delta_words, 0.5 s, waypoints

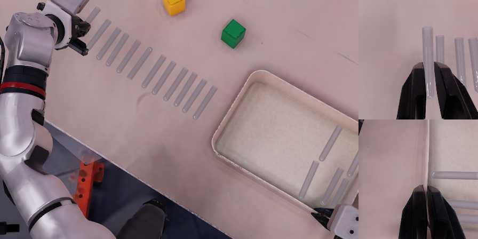R 233 879 70, -64 65 42, 46 -13 88, 4. L -176 879 412, 33 82 47, 83 -1 -56, 11. Camera 922, 0 97 26, 100 0 0

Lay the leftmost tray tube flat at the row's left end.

R right 0 tipaway 0 close 4 L left 8 up 1 ccw 1 close 11
